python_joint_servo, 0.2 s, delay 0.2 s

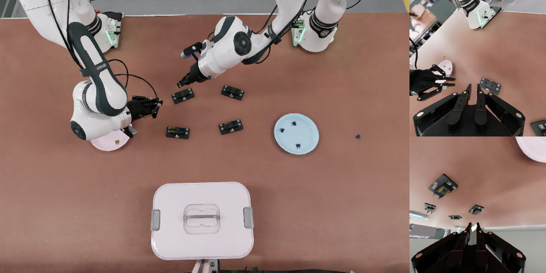R joints 24 27 -4 -116 49 104 27, 381 -187 114, -58 54 -61, -63 -77 -8, 16. L joints -26 28 -37 -119 -41 167 121, 316 -89 146, -11 -60 -79, -70 61 -37, 18. Camera 869 28 1034, -35 -3 -94, -1 100 -2
right.servo_j([0.427, 0.471, -0.073, -2.020, 0.859, 1.814, 0.468])
right.gripper.move(0.016)
left.servo_j([-0.457, 0.497, -0.640, -2.079, -0.724, 2.915, 2.110])
left.gripper.move(0.018)

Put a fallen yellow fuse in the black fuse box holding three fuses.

right.servo_j([0.441, 0.548, -0.011, -1.973, 0.962, 1.751, 0.549])
right.gripper.move(0.000)
